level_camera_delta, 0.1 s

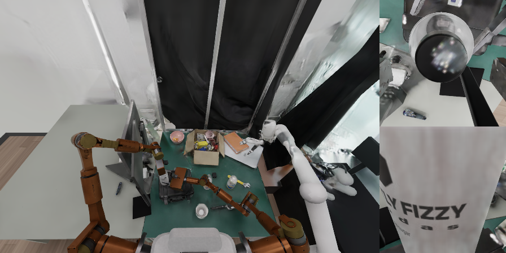R -173 1095 499, -95 20 25, 25 0 97, 84. L -193 988 503, 1 100 0, 33 -1 -94, 61. Camera 1329, 0 74 68, 100 0 0

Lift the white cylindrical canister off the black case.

R496500500500500500500 L500502500500499501499
